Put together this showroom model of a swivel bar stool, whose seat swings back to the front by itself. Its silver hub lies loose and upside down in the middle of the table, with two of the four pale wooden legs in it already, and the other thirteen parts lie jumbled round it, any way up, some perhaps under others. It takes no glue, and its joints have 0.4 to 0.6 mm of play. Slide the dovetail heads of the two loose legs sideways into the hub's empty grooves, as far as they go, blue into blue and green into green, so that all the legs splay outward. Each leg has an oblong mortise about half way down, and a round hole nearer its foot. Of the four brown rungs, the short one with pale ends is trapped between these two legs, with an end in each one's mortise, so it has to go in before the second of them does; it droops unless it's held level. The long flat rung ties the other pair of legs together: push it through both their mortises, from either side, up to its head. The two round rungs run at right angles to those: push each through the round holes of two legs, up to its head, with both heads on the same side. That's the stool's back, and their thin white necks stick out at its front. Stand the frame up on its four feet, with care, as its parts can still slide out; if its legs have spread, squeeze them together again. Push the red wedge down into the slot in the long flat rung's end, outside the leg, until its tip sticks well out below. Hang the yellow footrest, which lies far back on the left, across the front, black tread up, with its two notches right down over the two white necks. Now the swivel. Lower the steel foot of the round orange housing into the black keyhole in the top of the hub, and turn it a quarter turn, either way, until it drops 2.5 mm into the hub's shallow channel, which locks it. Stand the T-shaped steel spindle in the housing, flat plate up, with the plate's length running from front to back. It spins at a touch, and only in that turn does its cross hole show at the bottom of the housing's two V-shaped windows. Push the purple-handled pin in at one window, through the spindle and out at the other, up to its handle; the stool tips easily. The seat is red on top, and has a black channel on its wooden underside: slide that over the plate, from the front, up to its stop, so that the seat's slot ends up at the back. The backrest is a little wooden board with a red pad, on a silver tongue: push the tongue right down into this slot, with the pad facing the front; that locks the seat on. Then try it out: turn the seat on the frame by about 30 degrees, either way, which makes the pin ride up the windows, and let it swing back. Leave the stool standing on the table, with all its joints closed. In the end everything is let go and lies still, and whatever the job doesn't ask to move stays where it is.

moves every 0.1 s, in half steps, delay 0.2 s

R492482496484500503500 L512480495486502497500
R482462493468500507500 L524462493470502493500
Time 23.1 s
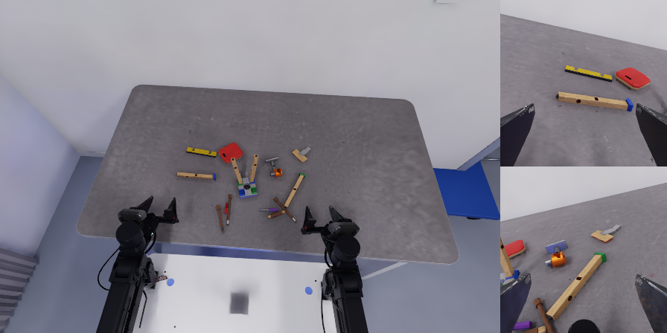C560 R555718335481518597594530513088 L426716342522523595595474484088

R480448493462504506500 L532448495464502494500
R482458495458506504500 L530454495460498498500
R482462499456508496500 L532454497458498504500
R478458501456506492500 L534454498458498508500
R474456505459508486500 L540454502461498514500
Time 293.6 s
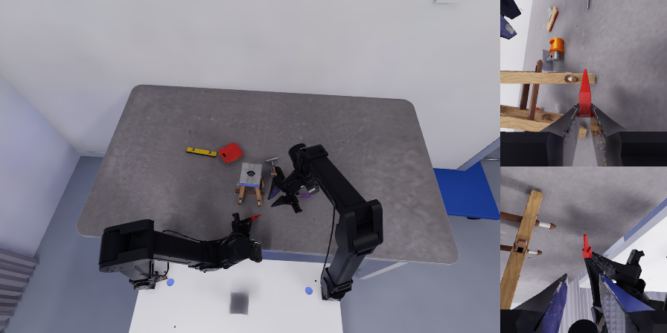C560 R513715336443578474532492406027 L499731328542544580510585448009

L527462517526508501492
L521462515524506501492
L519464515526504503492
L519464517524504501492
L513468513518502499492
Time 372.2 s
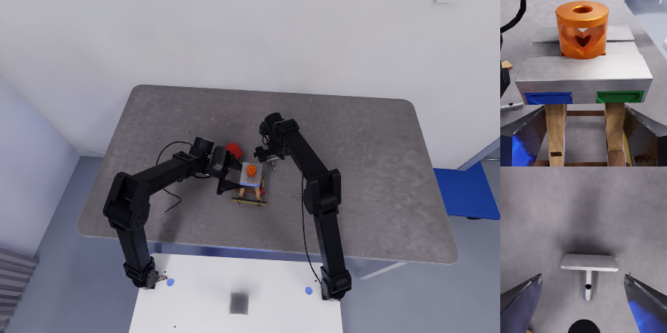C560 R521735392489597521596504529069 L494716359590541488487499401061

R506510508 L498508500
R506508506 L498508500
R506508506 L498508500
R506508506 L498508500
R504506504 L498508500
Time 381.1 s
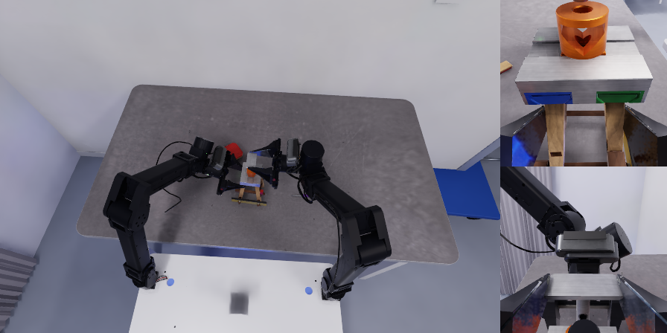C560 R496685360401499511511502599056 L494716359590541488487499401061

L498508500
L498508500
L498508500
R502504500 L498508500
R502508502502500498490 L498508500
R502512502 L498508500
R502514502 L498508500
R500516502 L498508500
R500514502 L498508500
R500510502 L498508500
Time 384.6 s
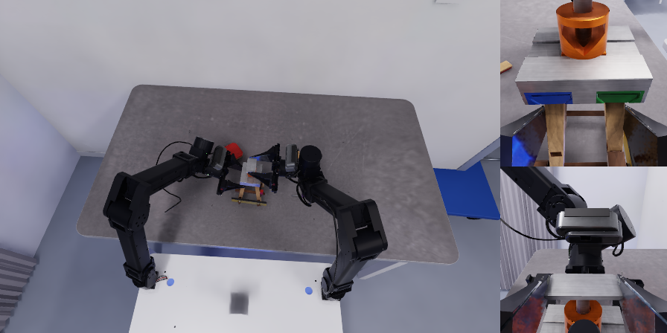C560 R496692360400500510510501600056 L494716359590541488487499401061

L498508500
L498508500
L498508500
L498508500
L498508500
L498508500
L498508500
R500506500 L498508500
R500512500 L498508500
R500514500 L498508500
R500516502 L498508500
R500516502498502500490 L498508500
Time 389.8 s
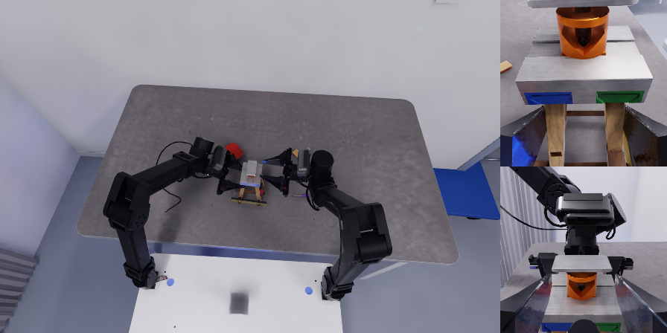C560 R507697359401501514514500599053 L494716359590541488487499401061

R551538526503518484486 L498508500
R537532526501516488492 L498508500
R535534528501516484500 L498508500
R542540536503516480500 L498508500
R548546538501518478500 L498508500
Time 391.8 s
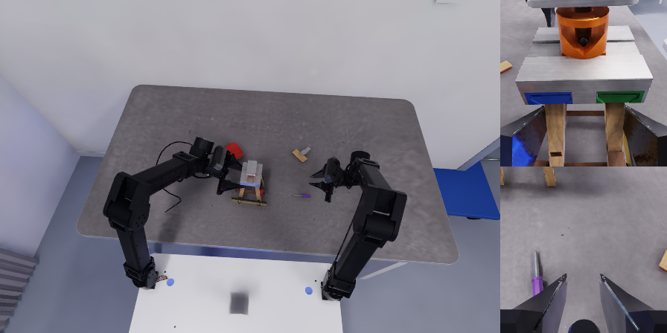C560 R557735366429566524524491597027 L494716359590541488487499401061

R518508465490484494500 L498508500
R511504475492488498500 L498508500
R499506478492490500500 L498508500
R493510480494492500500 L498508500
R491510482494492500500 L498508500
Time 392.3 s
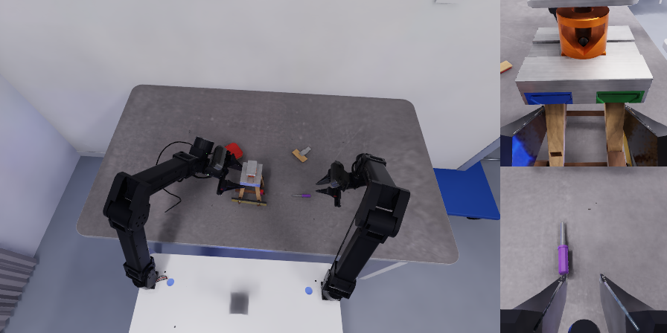C560 R562737360430570512513496599027 L494716359590541488487499401061

R491510482494492502500 L498508500
R489510480492492502500 L498508500
R489510480492492502500 L498508500
R489506482494494502500 L498508500
R491502486494496502500 L498508500
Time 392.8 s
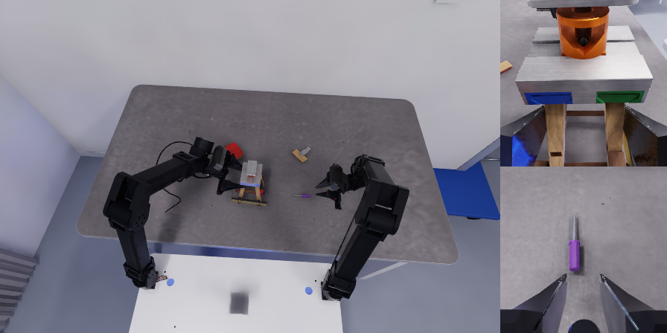C560 R561740358430571508509498600027 L494716359590541488487499401061

R494500490 L498508500
R494498492 L498508500
R494496494 L498508500
R494496494 L498508500
R496498494 L498508500
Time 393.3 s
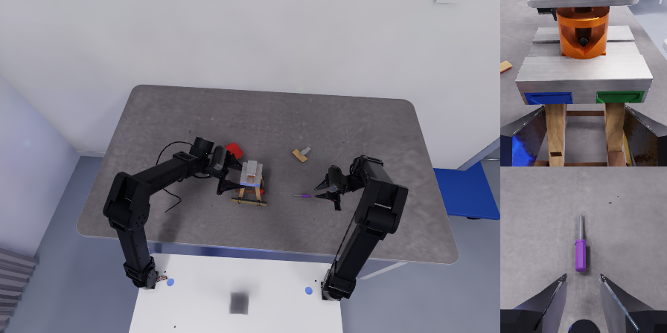C560 R561740357430571505507499600027 L494716359590541488487499401061

R498498496 L498508500
L498508500
L498508500
L498508500
L498508500
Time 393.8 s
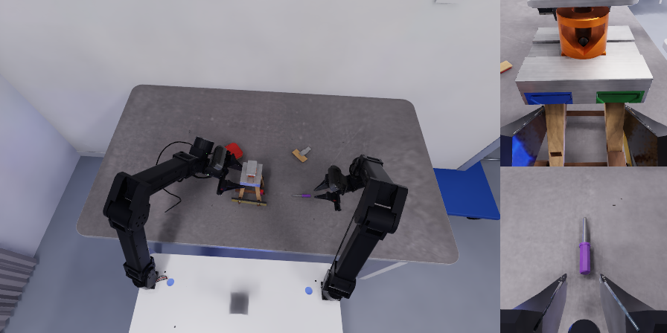C560 R560740356430571504506501600027 L494716359590541488487499401061

L498508500
L498508500
R490510502 L498508500
R480518505 L498508500
R478522505 L498508500
R482518505 L498508500
R488514505 L498508500
R490512502 L498508500
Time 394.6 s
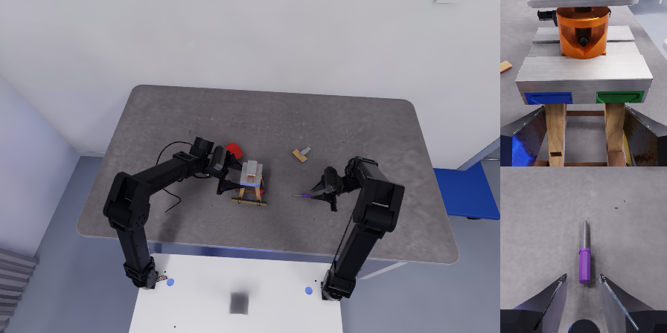C560 R557743356429571504506501600027 L494716359590541488487499401061

R490512502 L498508500
R488512503 L498508500
R486512503 L498508500
R490508502 L498508500
R496504502500502502473 L498508500
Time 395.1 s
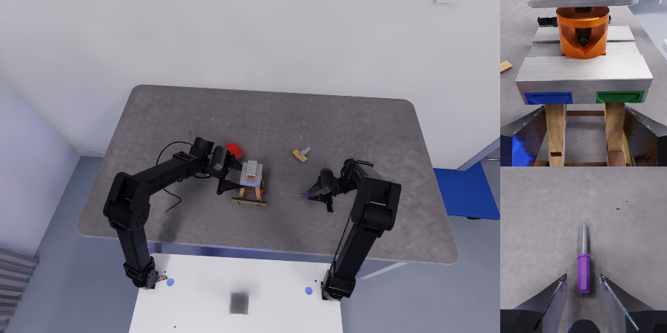C560 R554746357429571504506500600027 L494716359590541488487499401061

R500502500500502502473 L498508500
R500502500498502502487 L498508500
R500502500500502500491 L498508500
R500502500500502500491 L498508500
R500502500500500498491 L498508500
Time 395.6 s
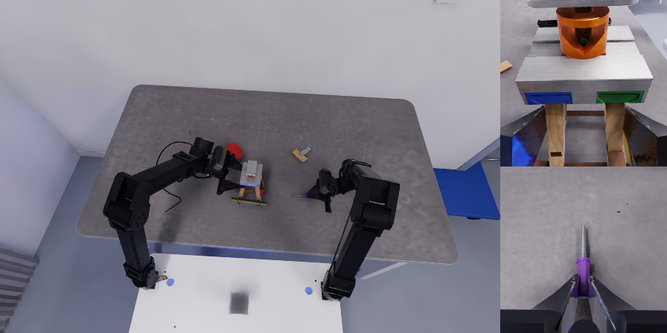C560 R554746357429570504506501600009 L494716359590541488487499401061

L498508500
L498508500
R504502500 L498508500
L498508500
L498508500
L498508500
L498508500
L498508500
L498508500
L498508500
L498508500
L498508500
L498508500
R500484500 L498508500
R500466500 L498508500
R480440505500502504491 L498508500
R458422512500504510491 L498508500
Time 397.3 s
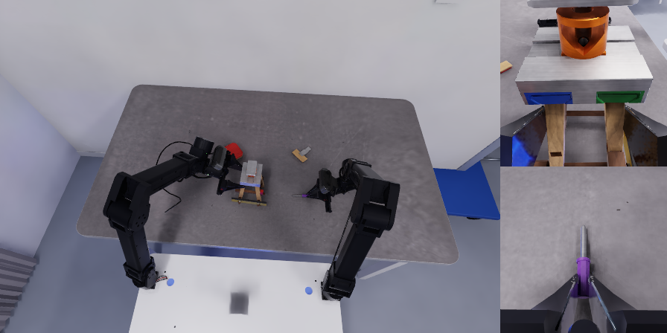C560 R554745357431572504506501600009 L494716359590541488487499401061

R437410513501506512491 L498508500
R425404513501508514491 L498508500
R416402508499508518491 L498508500
R414404504499508520491 L498508500
R420410496497506520491 L498508500
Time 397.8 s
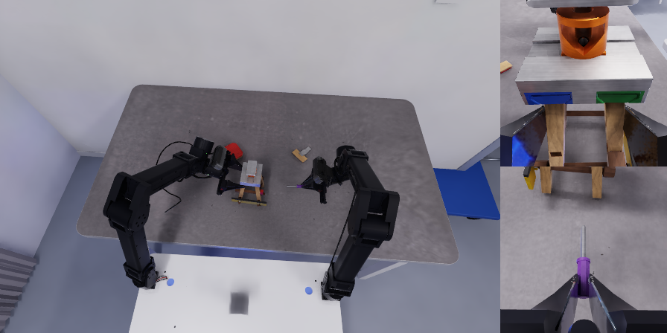C560 R545729360431572507508498600009 L494716359590541488487499401061

R424414491497506518491 L498508500
R437430489497504518491 L498508500
R447440488497502518491 L498508500
R458452490497502516491 L498508500
R464456492499500514491 L498508500
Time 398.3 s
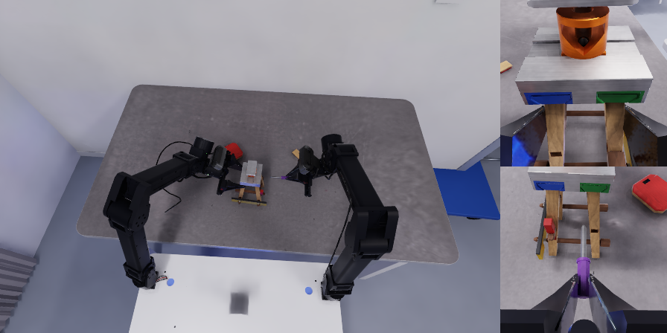C560 R530712359427568509512499599009 L494716359590541488487499401061

R464460492501498514491 L498508500
R464462492501498514491 L498508500
R466468494501500512491 L498508500
R470476497501500512491 L498508500
R474482499500498510491 L498508500
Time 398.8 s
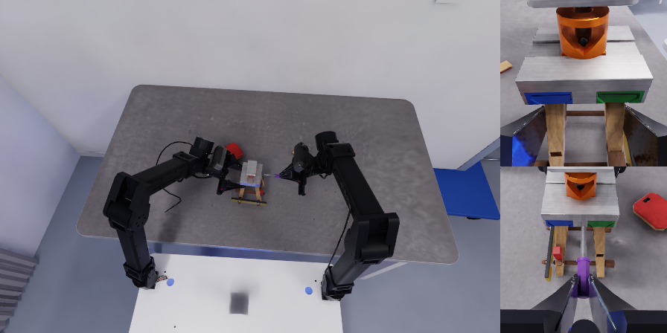C560 R523706357425566510513500599010 L494716359590541488487499401061

R474484499500498510491 L498508500
R472482499500496510491 L498508500
R474480499503494512491 L498508500
R474480499503494514491 L498508500
R474480499503494516491 L498508500
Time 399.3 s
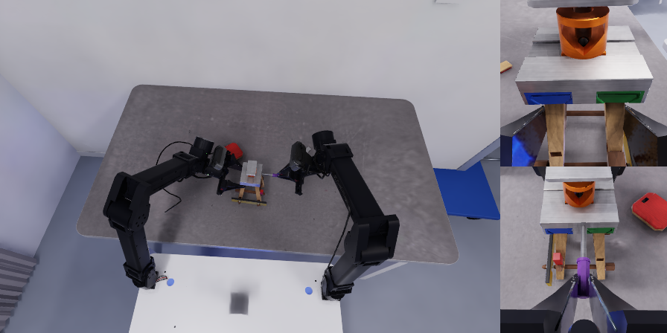C560 R522706357427567511516501599010 L494716359590541488487499401061

R474480499503494516491 L498508500
R474480499503492516491 L498508500
R474482499503492516491 L498508500
R474480497503492516491 L498508500
R474480497505494516491 L498508500
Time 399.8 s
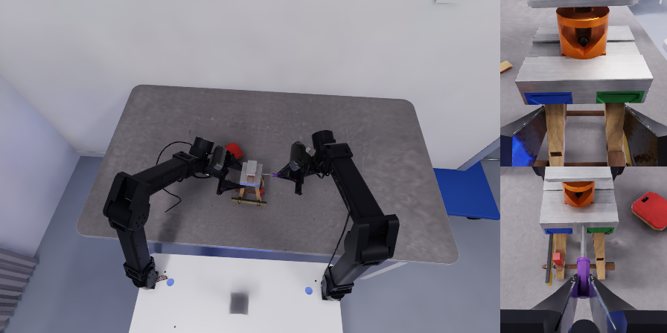C560 R522706358427567511516502599010 L494716359590541488487499401061

R474480497505494516491 L498508500
R474480497503492516491 L498508500
R474480497503492516491 L498508500
R474480497503492516491 L498508500
R474480497503492516491 L498508500
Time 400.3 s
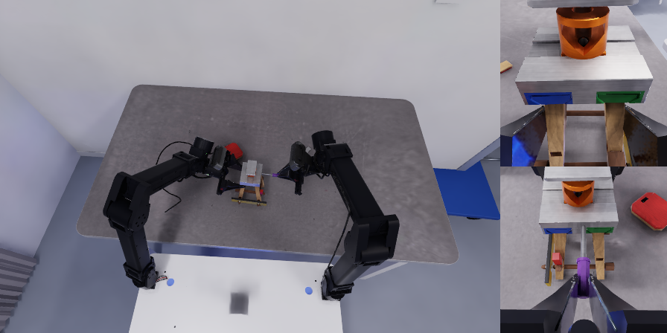C560 R522706358427567511516501599009 L494716359590541488487498401061

R474480497503492516491 L498508500
R472482497503494514491 L498508500
R470484499503494512491 L498508500
R464480500503492512491 L498508500
R462480498503492514491 L500508500
R458478496503490516491 L502508498
R456478496503490518491 L504508498
R456478494503488518491 L504510496
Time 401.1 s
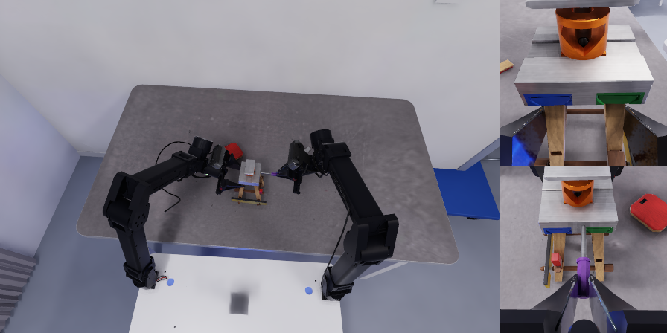C560 R521705358427567512517501599010 L493716360591540488488498401061

R458478492503488518491 L506510496
R462480492501488518491 L508510496
R462480492501488518491 L508510496
R462480492501488518491 L508510496
R462480492503490518491 L508510496
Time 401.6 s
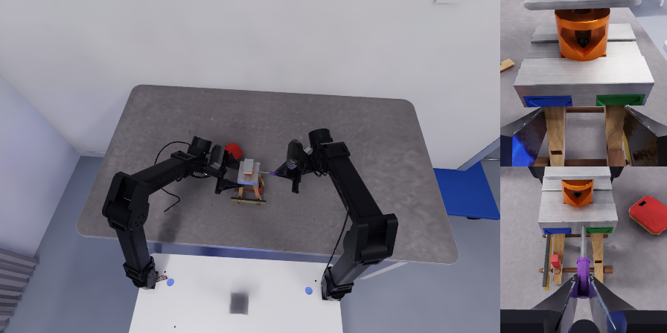C560 R520705359427567512517501599010 L493716360591540488488497401061

R461480490503490518491 L508510494
R463480490503488518491 L510510494
R464480492503488518491 L510510494
R464480492503488518491 L510510496
R463480490501488518491 L510510496
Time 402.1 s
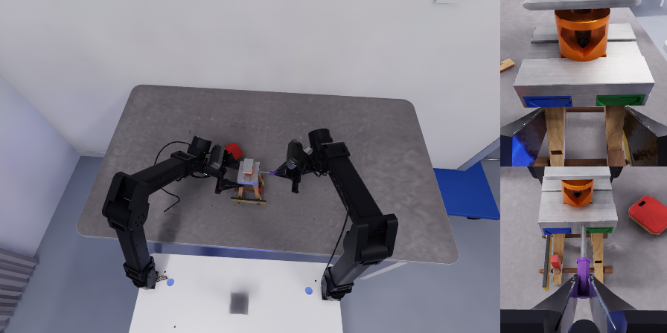C560 R520705359427567512517501599010 L493716360591540488488497401061

R463480490501488518491 L508510494
R463480490503488518491 L510510494
R463480490503488518491 L510510494
R500500500500500500491 L508510494
L510510494
L508510496
R490492498500498506491 L504508498
R488490499500496508491 L504508498
R488492499500496508491 L504508498
R494478494500494510491 L504508498
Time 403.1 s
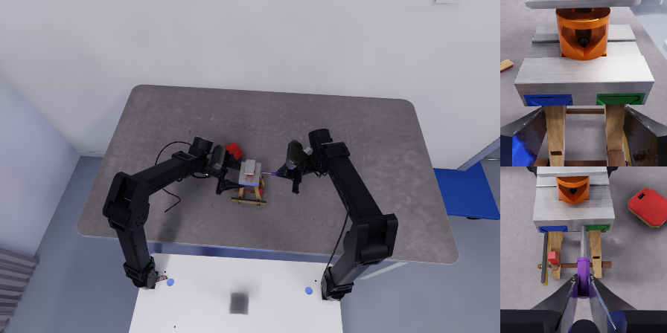C560 R521706359430570513518501598010 L494716359590541488488498401061

R498464492501492514491 L504508498
R503454488499490516491 L502508498
R505456486497488514491 L502508498
R501486488496494506491 L498508500
R498514494 L496508500
R494520498498500498491 L496508500
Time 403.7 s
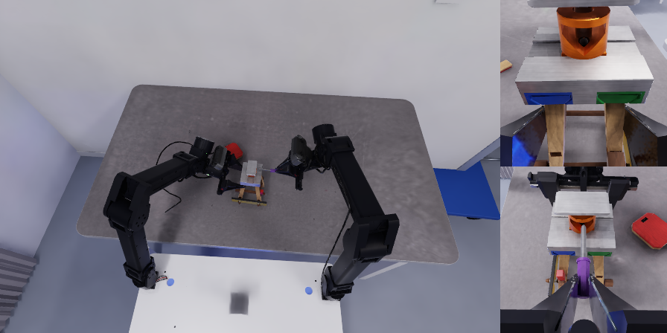C560 R520698358422562508511502599010 L495716359590541488487498401061

R498512500 L496508500
R498510500 L496508500
R496508500 L496506500
R494508500 L496508500
R496508502 L496508500
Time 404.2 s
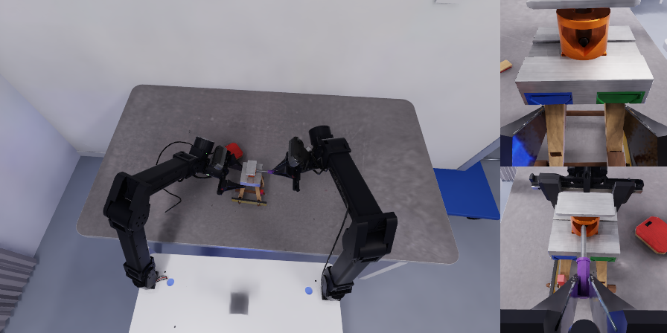C560 R517700358422562507510501600010 L495716359590541488487498401061

R498508502 L496508500
R504508502 L496508500
R508508502 L496508500
R508508502 L496508500
R508506502 L496508500
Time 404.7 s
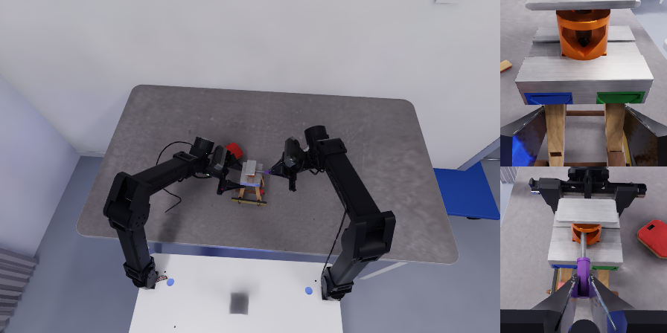C560 R515700358421561506510502600010 L495716359590541488487498401061

R508506502 L496506500
R506504500 L496508500
R504502500 L496508500
R504502500 L496506500
L496506500
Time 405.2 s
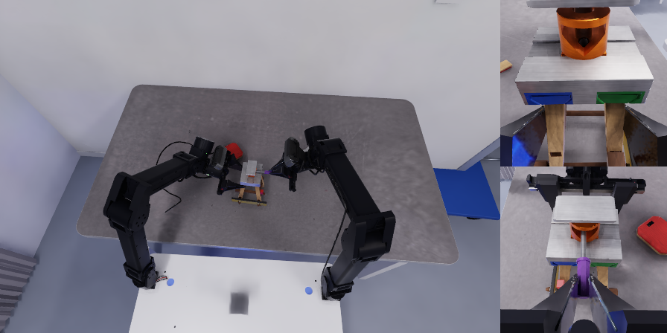C560 R515701358422563507511502599010 L495716359590541488487498401061

L496506500
L496506500
L496506500
L498506500
R496500498502500504491 L498506500
R494502498502500506491 L496506500
R492500500502500506491 L496506500
R490500502502500506491 L496506500
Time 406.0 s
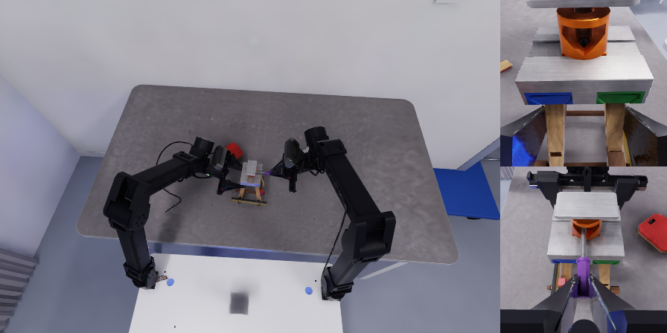C560 R515702357423563507511502599010 L495716359590541488487498401061

R492498502 L498506500
R494496500 L496506500
R494494498 L496506500
R494494498 L496506500
R496494500 L498506500
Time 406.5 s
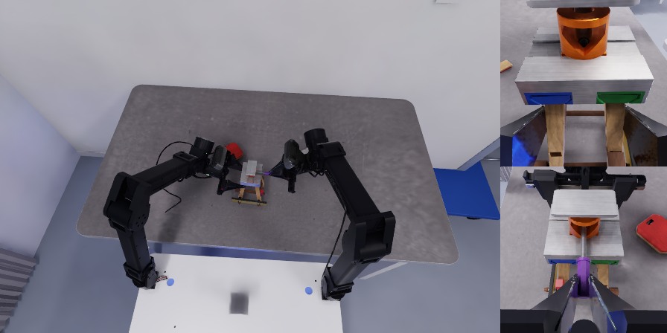C560 R515703358422562508512502599010 L495716359590541488487498401061

R496494500 L498508500
R496494500 L496506500
R496494500 L496506500
R496494500 L496506500
R496496500 L498506500
R498496500 L498506500
R498496500 L496506500
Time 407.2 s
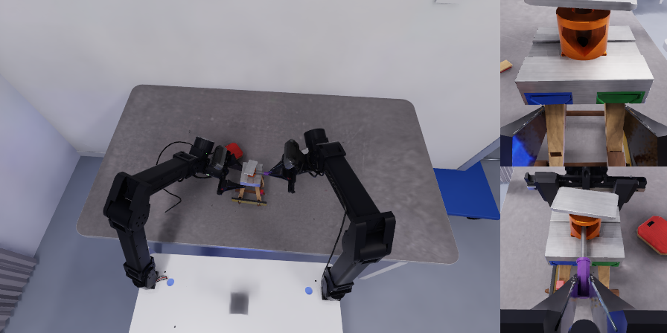C560 R515703358421561508512502599010 L495716359590541488487498401061

R498496500 L496506500
R498496500 L496506500
L496506500
L498506500
L498506500
L496506500
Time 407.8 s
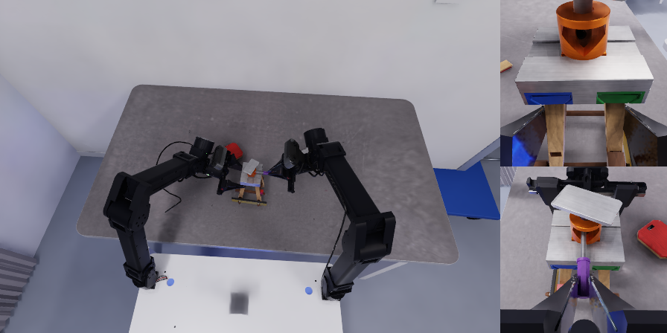C560 R514702358420560508511502599010 L495716359590541488487498401061

L496506500
L496506500
R496502500 L496506500
R490500500 L498506500
R486498501 L496506500
R486500501500498498491 L496506500
R486502503502498496491 L498506500
R488504503 L498506500
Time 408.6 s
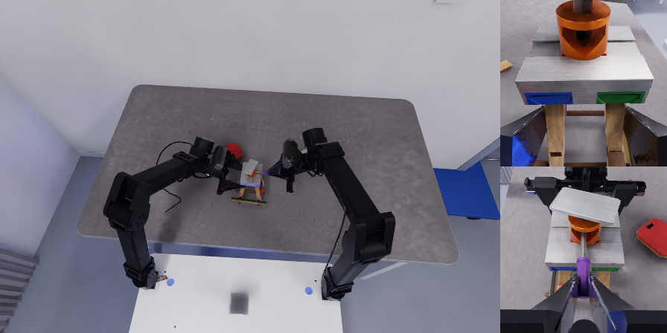C560 R513702358422562508512502599010 L494716359590541488487498401061

R490504500 L498506500
R496504498 L498506500
R498504498 L498508500
L498508500
L498506500
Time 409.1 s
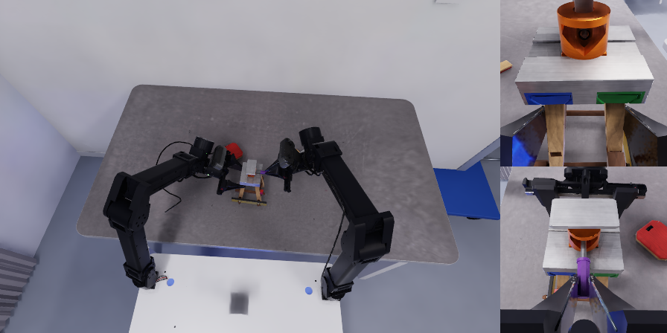C560 R512702358422562508511500599010 L494716359590541488487498401061

L498506500
L498506500
L498506500
L498506500
L498506500
L498506500
L496506500
R492498500 L496506500
R486498501 L496506500
R484498501500500502491 L498506500
R486496501 L496508500
R486498501 L496508500
R484500501 L496506500
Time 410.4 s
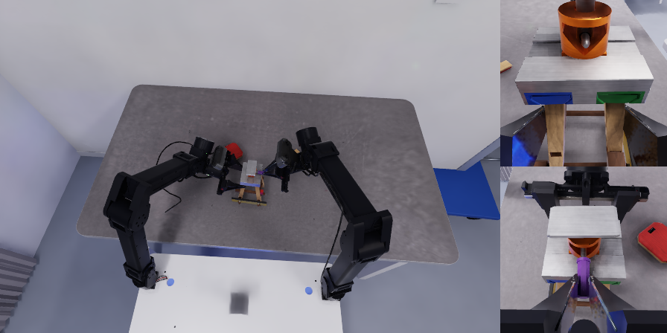C560 R509702358422562508511501599010 L495716359590541488487498401061

R486500503 L496506500
R490498500 L496506500
R490498500 L498506500
R490496500 L498506500
R490496500 L498508500
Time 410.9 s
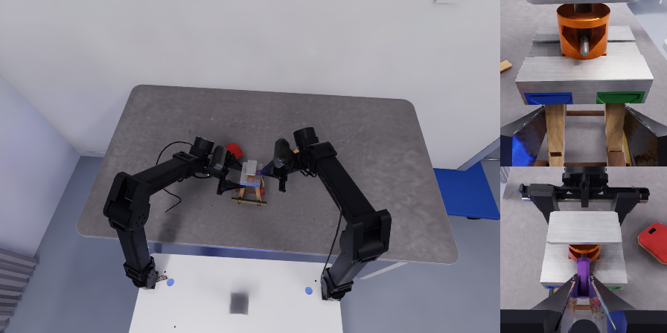C560 R508703359422563509512502599010 L494716359590541488487498401061

R490496500 L498506500
R492496500 L498506500
R492496500 L498506500
R492496500 L498506500
R494498500 L500508500
R496498500 L500508500
R496496500 L500508500
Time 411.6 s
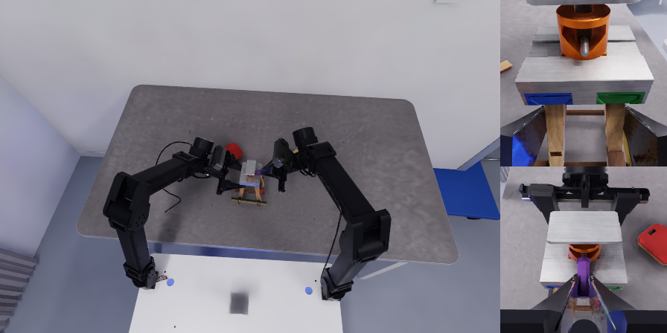C560 R507703359423563509512501599010 L494716359591541488487498401061

R496496498 L500506500
R496498498 L500508500
R496498500 L500508500
R496498500 L500508500
R496498498 L500508500
R496498498 L500508500
R496498500 L500508500
L500508500
R498498498500500502514 L502508500
R498498498500500502509 L502508500
R500498500500500500506 L500508500
R516508505498506494500 L498506500
R518508505498506494500 L498506500
R512506505500506494500 L496506500
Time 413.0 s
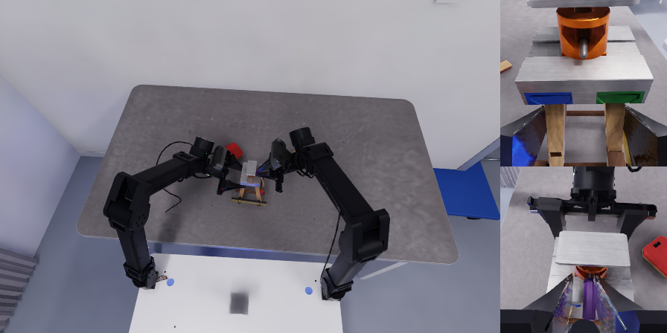C560 R505702358420560507509501600018 L495716359590541488487498401061

R508504502 L496506500
R504502500 L498506500
L498506500
L496506500
L496506500
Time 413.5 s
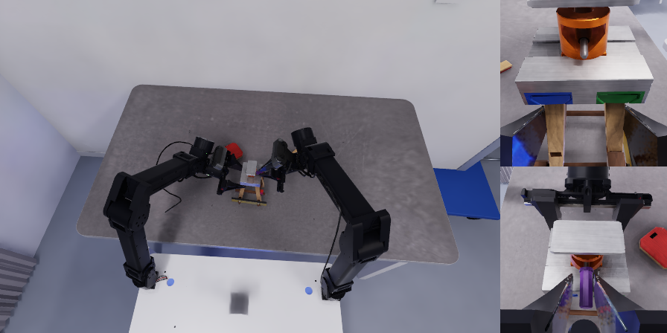C560 R506702358422562508511501599018 L495716359590541488487498401061

L496508500
L498506500
L498506500
L496506500
L496506500
L498506500
L496506500
L496508500
L496506500500500502528
L496506500500500502528
L498502498498500500522
L508468502505504488505
L508466502505506488500
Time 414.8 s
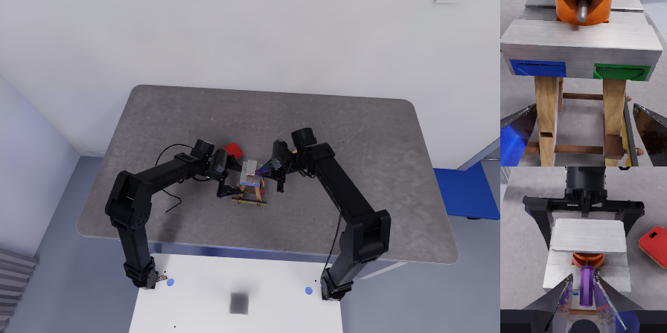C560 R506702358422562509512501599018 L493722359587547489490494401085

L506474502504504492500
L502486500
L500494500
hold
hold
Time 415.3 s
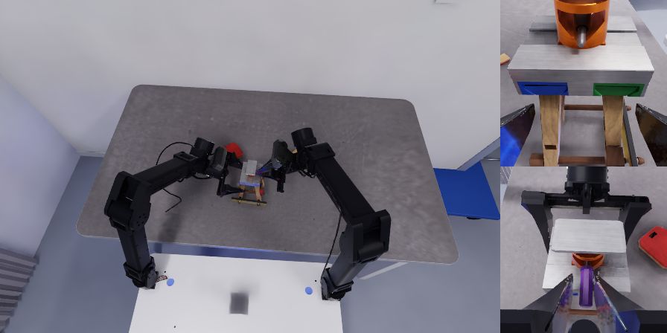C560 R506702358422562509512501599018 L494718359589543488488497401087

hold
R510486498500498502500 L480490503
R520474495500498504500 L460482508
R513462481502498502512 L449472516502496500500
R501460468504498500512 L447468520502494502500
R490464462504500498519 L452484536500486510500
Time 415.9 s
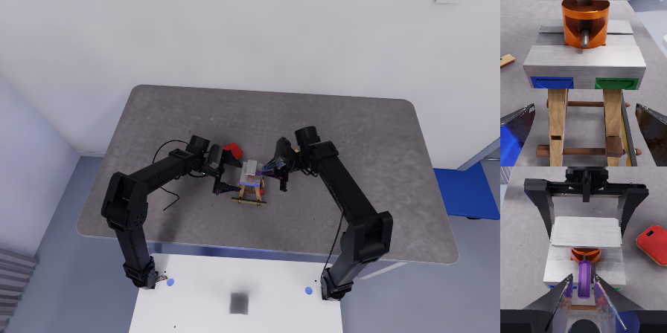C560 R509700358422562509512501599020 L489715361590543489489497401087

R488470464504502496514 L454504550497478516500
R493484476500502496507 L468516539497480514500
R493480470502504498525 L476534541495478516500
R488474460504506498525 L478550549495472518500
R486472465506504498514 L480548545495476516500
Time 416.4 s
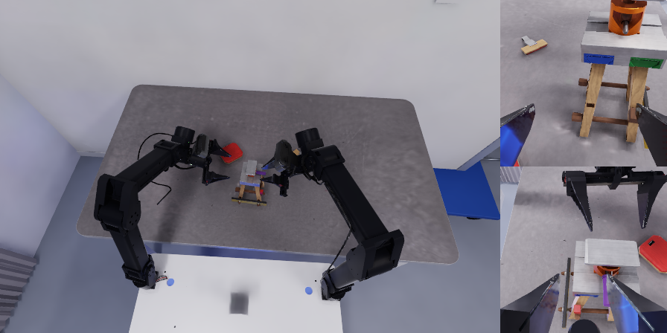C560 R508692351423563512513496599045 L479712370587548500501498400087

R484478461508508500526 L480544545495474514500
R480482449510512502525 L478548549495472514500
R478476451510512504514 L478546547497474512500
R468500465510516510500 L476548547497472512500
R459528470513518513500 L474548551497468512500
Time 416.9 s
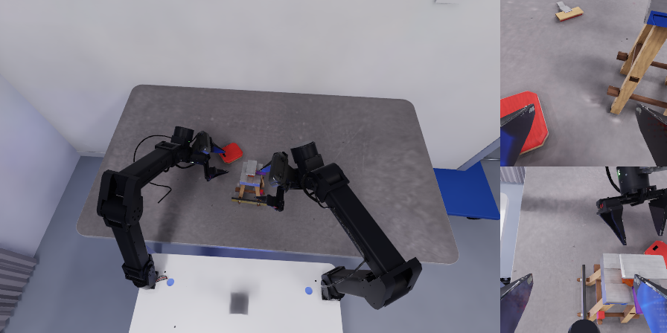C560 R503685338424561521518489598086 L474722381579559517523497403087

R461526480513516513500 L478542545496472510500
R463524488511516518500 L476540543498472508500
R463532490509516520500 L478540543498472508500
R467532489507514518500 L478538543498472508500
R478512499507510514500 L483528529498480504500
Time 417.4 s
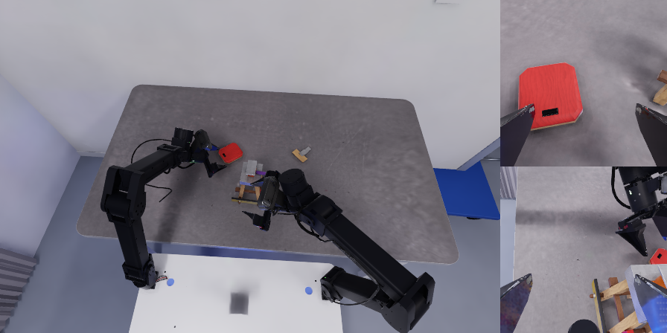C560 R495694331422554532529485595086 L470729390571563531541498409087

R484504497507508514500 L493524522500486502500
R488508491505506514500 L501526518500490502500
R487510489503506514500 L503528516498492504500
R490506492503506512500 L505522514498494504500
R492502494505504512500 L503518514500494502500
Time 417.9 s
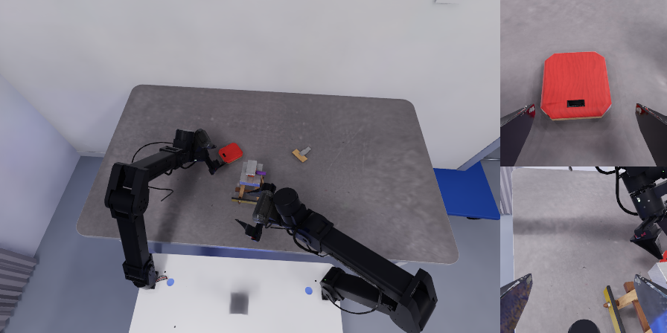C560 R491701327419545538536486592086 L469735396565565539552499414087

R494500496504504510500 L503516512500494502500
R492500496502504508500 L503516512500494502500
R492500496502504508500 L503518512500494502500
R494502496502504508500 L503516512500494502500
R496498498502504506500 L500512508
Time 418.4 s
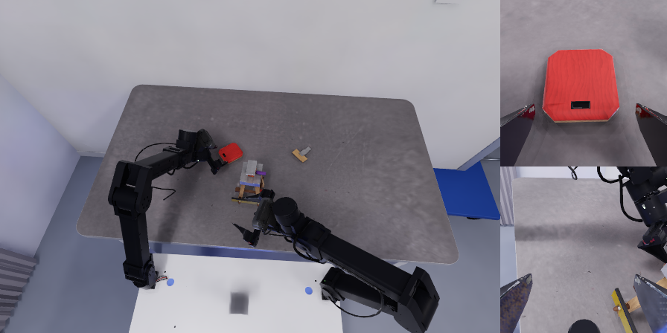C560 R489704325418540540539487591086 L469737398564565540554499416087

R498492502 L500508506
R498492504 L500508504
R498494504 L500508504
R500494504 L500510502
R500494502 L500506502
